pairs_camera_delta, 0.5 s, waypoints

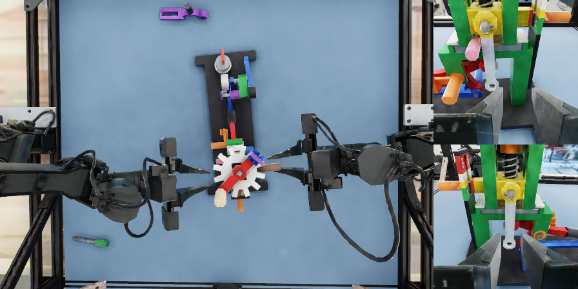R 119 38 572, -95 9 29, -10 -99 -3, 17. L -28 77 601, 95 -3 32, 3 100 2, 27. Camera 697, -3 2 -100

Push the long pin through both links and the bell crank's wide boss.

R: rotation rx=+0.0 ry=-0.1 rz=+0.0 grip=-1 | L: position x=-12 y=+104 z=+52 rotation rx=-0.9 ry=-24.3 rz=+15.4 grip=+1
